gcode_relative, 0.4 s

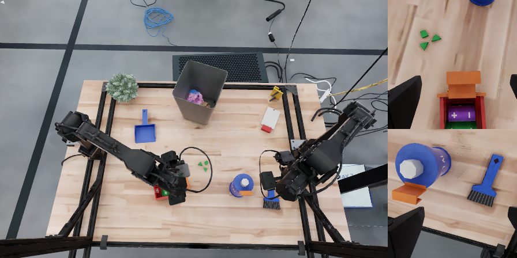R -156 -267 218, -3 15 -99, 20 -97 -15, 79. L -137 62 161, 12 -48 -87, -97 -24 0, 79. Camera -312 22 1031, 40 0 -92, 2 -100 0

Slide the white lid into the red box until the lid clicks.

T1 G91 G1 X135.5 Y20.8 Z-97.8 A-0.4 B-22.6 C-22.7 S79.8
T2 G91 G1 X0.0 Y0.0 Z0.0 A0.0 B0.0 C0.0 S79.8
